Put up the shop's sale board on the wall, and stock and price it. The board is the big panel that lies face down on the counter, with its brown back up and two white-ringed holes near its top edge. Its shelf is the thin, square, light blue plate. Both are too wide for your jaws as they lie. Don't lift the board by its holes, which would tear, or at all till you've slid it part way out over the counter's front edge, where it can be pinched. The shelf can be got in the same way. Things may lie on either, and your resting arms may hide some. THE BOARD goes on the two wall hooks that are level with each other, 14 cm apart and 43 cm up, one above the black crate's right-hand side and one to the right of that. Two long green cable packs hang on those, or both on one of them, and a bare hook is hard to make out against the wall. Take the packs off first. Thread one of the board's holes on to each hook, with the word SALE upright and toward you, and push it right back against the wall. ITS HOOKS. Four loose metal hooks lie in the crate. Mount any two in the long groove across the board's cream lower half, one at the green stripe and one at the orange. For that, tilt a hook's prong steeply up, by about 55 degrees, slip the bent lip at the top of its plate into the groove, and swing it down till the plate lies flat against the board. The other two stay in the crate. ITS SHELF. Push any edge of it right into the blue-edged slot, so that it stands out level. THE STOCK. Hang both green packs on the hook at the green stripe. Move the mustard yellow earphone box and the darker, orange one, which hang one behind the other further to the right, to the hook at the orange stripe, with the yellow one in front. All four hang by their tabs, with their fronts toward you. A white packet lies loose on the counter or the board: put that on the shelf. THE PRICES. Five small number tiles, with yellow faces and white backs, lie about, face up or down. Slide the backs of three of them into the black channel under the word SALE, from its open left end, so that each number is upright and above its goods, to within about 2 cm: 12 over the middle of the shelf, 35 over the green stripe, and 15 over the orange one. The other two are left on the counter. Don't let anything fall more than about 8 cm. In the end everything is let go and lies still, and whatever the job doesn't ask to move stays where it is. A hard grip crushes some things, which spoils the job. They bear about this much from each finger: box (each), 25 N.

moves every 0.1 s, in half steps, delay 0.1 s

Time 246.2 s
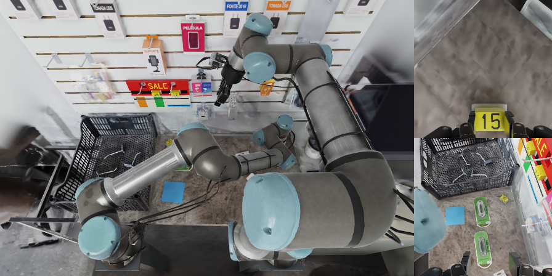C556 R504661400468595500517505598052 L588789417505600505569500428038

L498496498
hold
hold
hold
L500484500
L500472500
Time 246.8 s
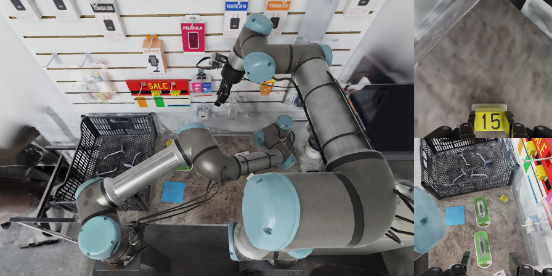C556 R504661400468595500517505598052 L588789417505600505569500428038

L502470500
L502462502
L502458500
L502460500
L502458500
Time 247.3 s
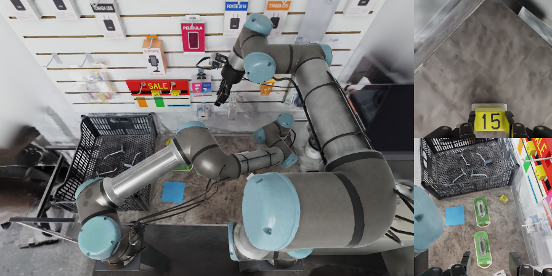C556 R504661400468595500517505598052 L588784417505600505569500428038

L502456500
L502462500
L502470500
L502480500
L502488500
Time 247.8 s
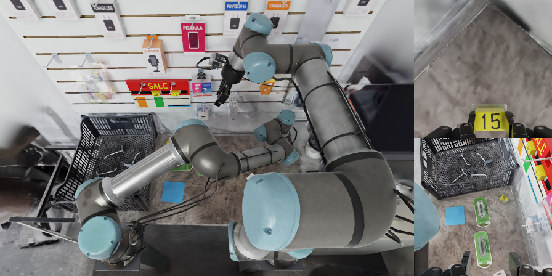C556 R504661400468595500517505598052 L588780417505600505569500428038

L502492500
L502496500
hold
hold
hold
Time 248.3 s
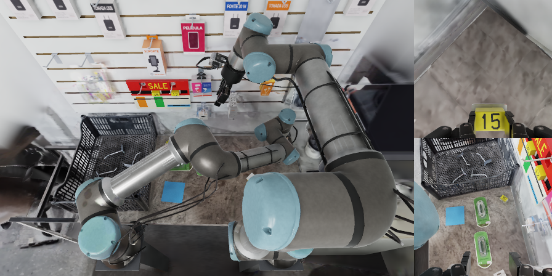C556 R504661400468595500517505598052 L588778417505600505569500428038

hold
L498500500
L490496502504502501490
L478490500507506503490
L460482500511508506490
L441474497515512508490
L420466497520516511490
L399456492522518513490
L381450489525520516490
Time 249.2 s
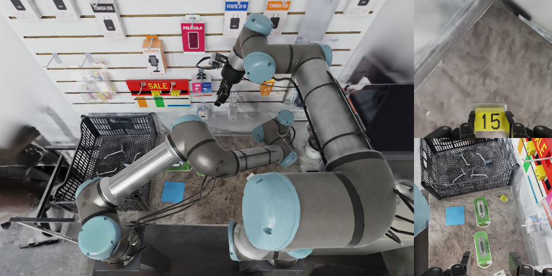C556 R504661400468595500517505598052 L581775417502599511566507425038

L359442482527522518490
L340438477530524520490
L323432472532524521490
L308430468532526523490
L296428464532524523490
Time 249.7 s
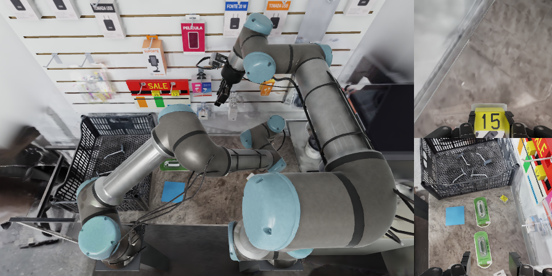C556 R504661400468595500517505598052 L560767414495597525556524420038

L289428461530524523490
L287430460528524524490
L290432457528522524490
L301438457526520522490
L315444461524518520490
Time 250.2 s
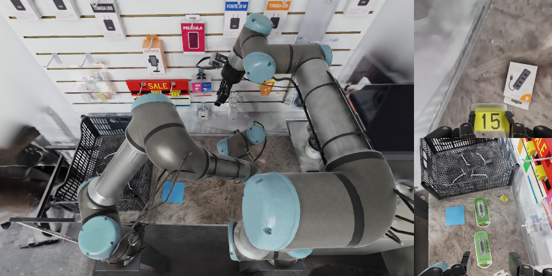C556 R504661400468595500517505598052 L527755408487590543540544420038

L338452465519514517490
L368462471514512514490
L401472478512508510490
L437484486507506507490
L462490492505504503490
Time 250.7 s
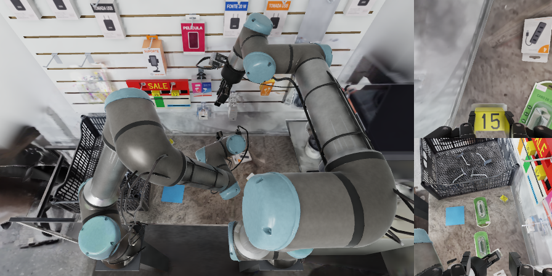C556 R504661400468595500517505598052 L507749404484585551532553421038

L481496495
L489498498
L496500499
hold
hold
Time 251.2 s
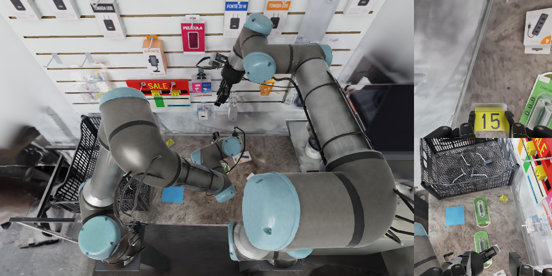C556 R504661400468595500517505598052 L504748403483584552530555422038

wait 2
L494500503500498498490
L480502513497494494490
L456504527496488487490
L426504544494482477490
L396502561494474464490
L366496574495468454490
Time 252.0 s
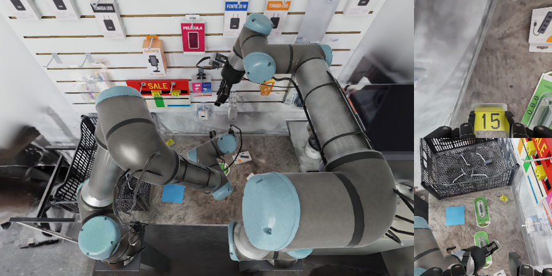C556 R504661400468595500517505598052 L498749406486586550537551423038

L339488583497464446490
L313476585502462439490
L291460583507460432490
L271442576513460429490
L255424562521460428490
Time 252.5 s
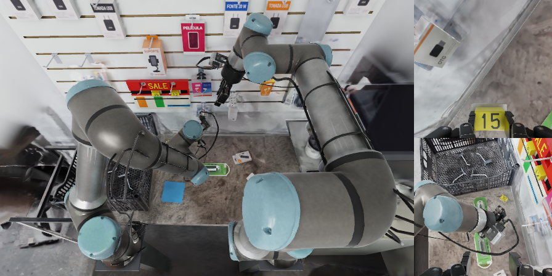C556 R504661400468595500517505598052 L475747418501588548562537431038

L308434543517470445490
L302420528524470446490
L295406511530472449490
L276386494538472447490
L322406488532478460490
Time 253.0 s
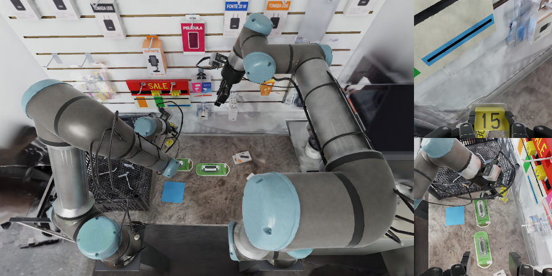C556 R504661400468595500517505598052 L443735424519578559582520447038

L317394471536480462490
L320388454539480467490
L315378437544480469490
L319372422546480472490
L336376415545482478490
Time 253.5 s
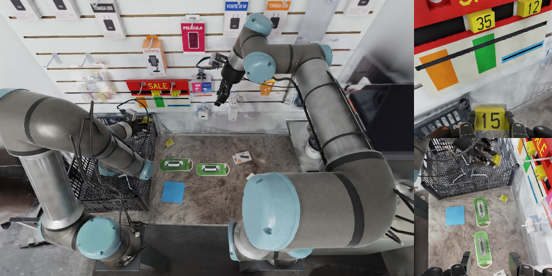C556 R504661400468595500517505598052 L412717419526558577591511461038

L363390415542486483490
L392408424535488488490
L423432439525492494490
L451456459517494495490
L472476476510496498490
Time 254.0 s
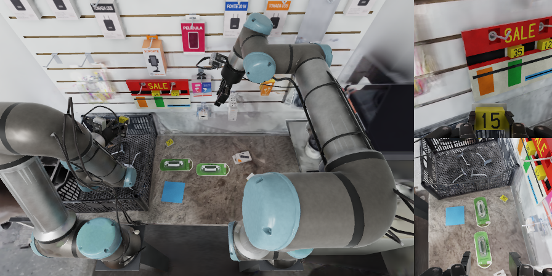C556 R504661400468595500517505598052 L395704408524542588594511469038

L486488488
L493494495
L496498499
hold
hold
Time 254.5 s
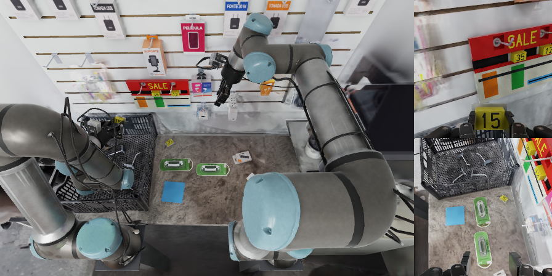C556 R504661400468595500517505598052 L393701406523539589595512470038

hold
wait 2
L498496525506498499490
L490484587520488497490
L481474659539474492490
L478470716558462482490
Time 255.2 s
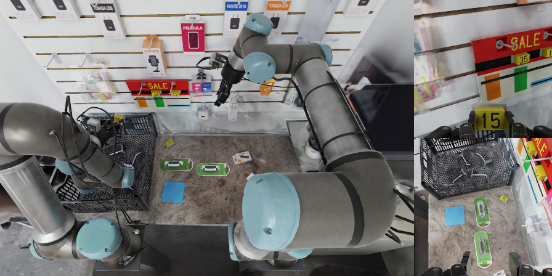C556 R504661400468595500517505598052 L392700410521536591595512473038

L482478736570454472490
L488494713573454466490
L493508659563464465490
L498514600544476475490
L500514553528486483490
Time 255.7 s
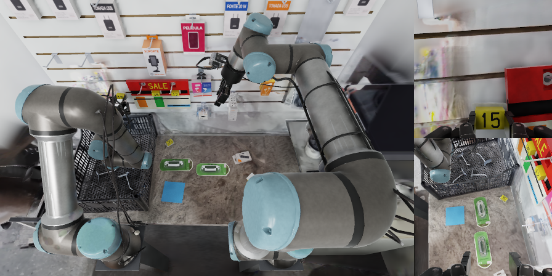C556 R504661400468595500517505598052 L389697441503503600600505497038

L500512524515492490490
L502508510507496495490
L503506504
L502504502
L502504502
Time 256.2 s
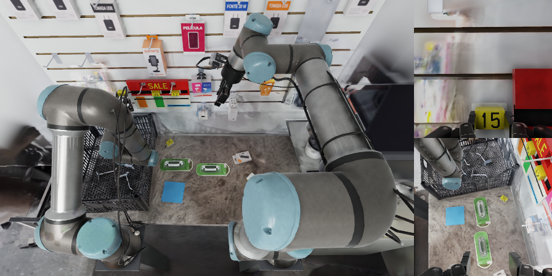C556 R504661400468595500517505598052 L389698446498493600600499502038

hold
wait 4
L504500499
L506500499
L510500498
L508500499
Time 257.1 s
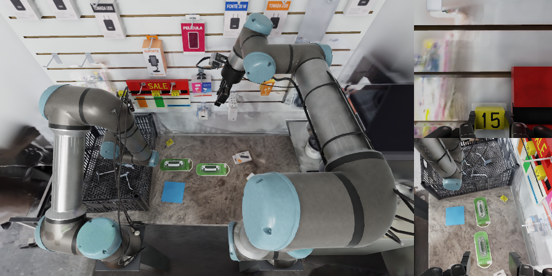C556 R504661400468595500517505598052 L390699446498493600600499501038

L508500501
L508498501
L508498501
L508498501
L508498501
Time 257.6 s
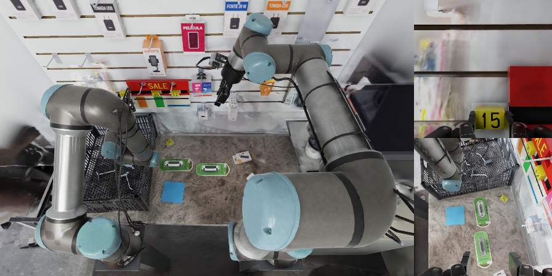C556 R504661400468595500517505598052 L391699446498493600600499501038

L506498499
L506498499
L506498501
L506498501
L506498501
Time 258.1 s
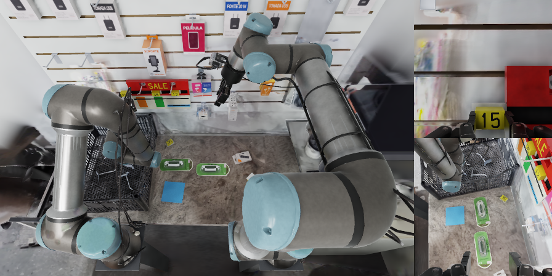C556 R504661400468595500517505598052 L392699447498494600600499501038

L504498501
L506498501
L506498499
L506498499
L508498499
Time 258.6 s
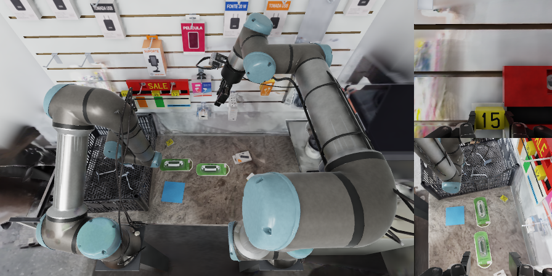C556 R504661400468595500517505598052 L393699447498494600600499501038

L506498499
L504498499
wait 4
L512498500
L524498500
L528498499
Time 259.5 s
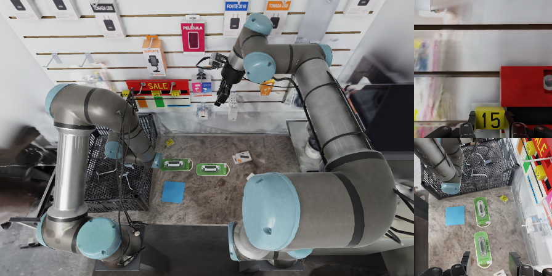C556 R504661400468595500517505598052 L394699447498493600600499502038

L535500500
L538500500
L536500500
L538500500
L538500500
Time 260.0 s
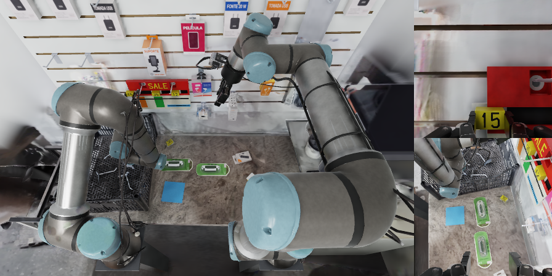C556 R504661400468595500517505598052 L400699447498493600600499502038

L536500500
L531500501
L529500501
L527500502
L526500500
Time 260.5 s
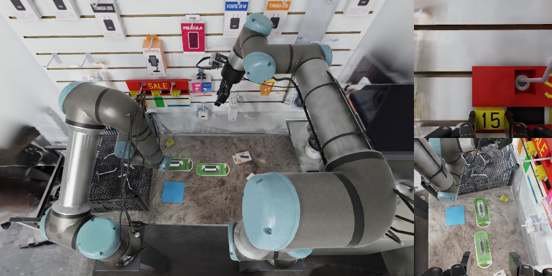C556 R504661400468595500517505598052 L404699447498493600600499502038

L524498500
L522498500
L516500501498500500515
L510500500498500500515
L506500501498500500515
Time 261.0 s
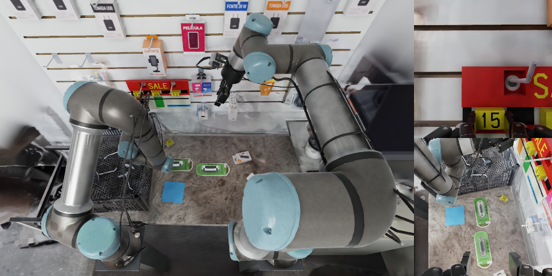C556 R504661400468595500517505598052 L408699447498493600600499502038

L502500502500500500515
L502500500500500500512
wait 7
L499500496
L499502492
L500502490
L500502488
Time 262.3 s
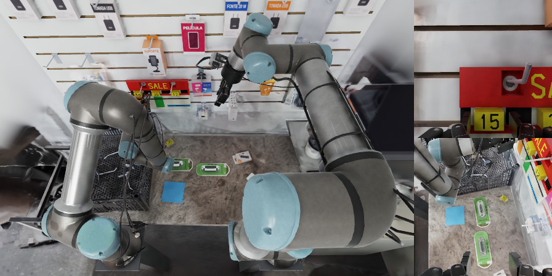C556 R504661400468595500517505598052 L408699446498494600600499502053

L500500488
L500500488
L500500488
L500500488
L500500490
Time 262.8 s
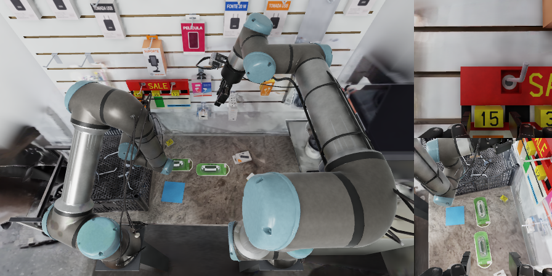C556 R504661400468595500517505598052 L408699445498494600600499502053

L500498490
L501498492
L501498492
L501498492
L501498492
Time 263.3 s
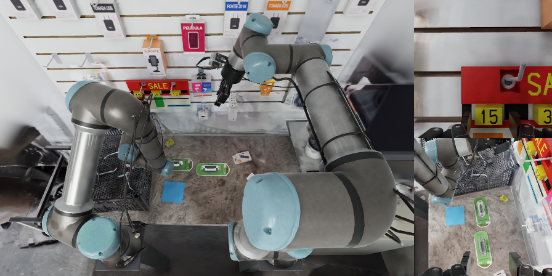C556 R504661400468595500517505598052 L409699443498494600600499502053

L498498490
L498498490
L498498490
L501498492
L501498494
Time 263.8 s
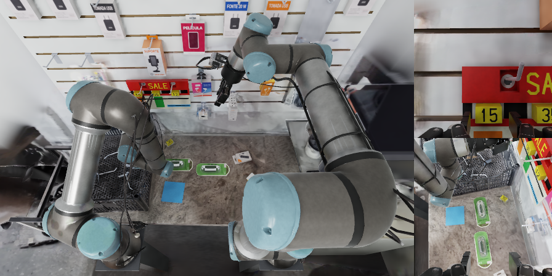C556 R504661400468595500517505598052 L408699442498494600600499502053

L499498496
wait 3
L500500500498500498500
L498510500489498492500
L493526497477496481500
L489544492463492472500
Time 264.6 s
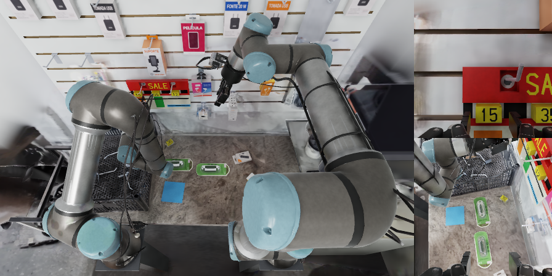C556 R504661400468595500517505598052 L408699441498495600600498502053

L483562481451488463500
L474578466442482457500
L465590447438474453500
L456598430436468454500
L450598415438464457500
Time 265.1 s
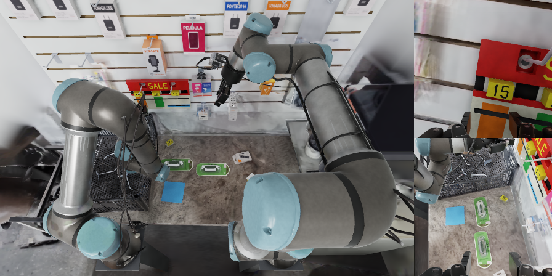C556 R504661400468595500517505598052 L405710437492525597597479514053

L449592409445462462500
L451578413455466471500
L460558429466472479500
L474538452478482487500
L483522472487488494500
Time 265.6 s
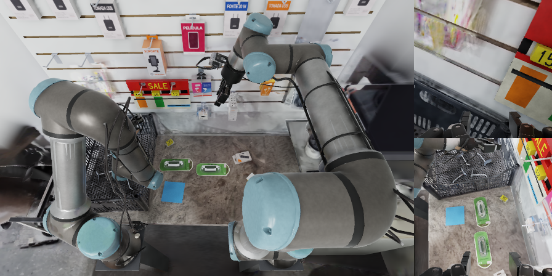C556 R504661400468595500517505598052 L398721426483548586589470535053

L492512485493494497500
L497506492
L499504496
hold
hold
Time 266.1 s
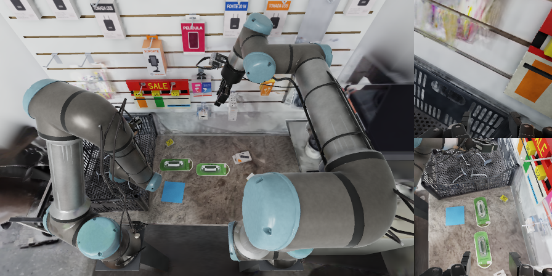C556 R504661400468595500517505598052 L397723423481552583587469539053

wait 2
L498504502500498498500
L494516501495496497500
L488532502491490493500
L482554501486482490500
L471574499479474485500
